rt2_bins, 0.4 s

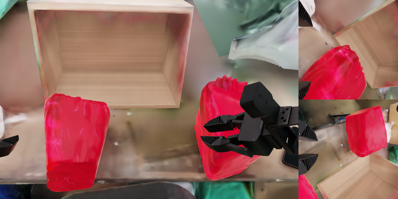R 382 -242 227, 49 56 -67, 83 -53 17, 24. L 501 202 194, 55 -51 -66, -76 -64 -14, 94. Camera -4 8 857, 62 -17 -77, -20 -98 5

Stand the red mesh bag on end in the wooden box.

0 140 142 123 126 128 138 197 130 125 125 134 135 114 0
